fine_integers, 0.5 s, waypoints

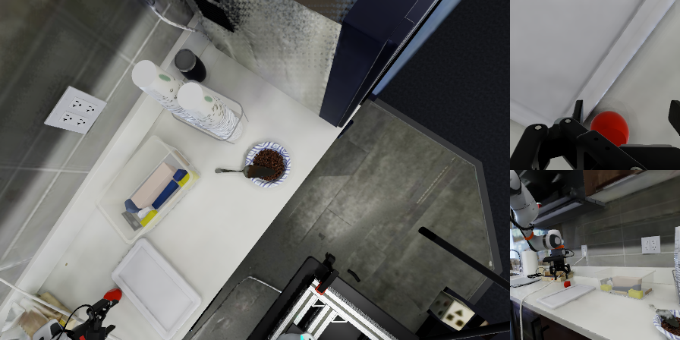R 563 232 83, 2 -1 -100, -46 89 -2, 84. Camera 316 -489 758, 19 6 -98, -80 -57 -19
56288,23171,8293,-7405,30344,-173,8360

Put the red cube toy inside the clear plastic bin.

62436,25753,9798,-16928,26529,-92,8349
